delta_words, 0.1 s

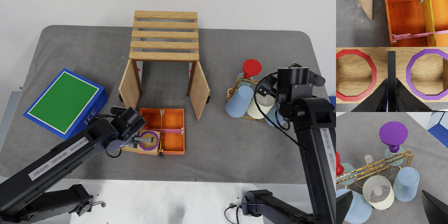R 365 574 309, 44 72 54, 78 -1 -62, 83. L -124 706 214, 6 95 30, 99 -2 -14, 8. Camera 855, 1 92 40, 100 -1 0

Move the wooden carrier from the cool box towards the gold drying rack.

R right 10 down 1 away 23 tipaway 2 close 1 L right 21 up 4 away 4 tipaway 1 cw 5 close 8
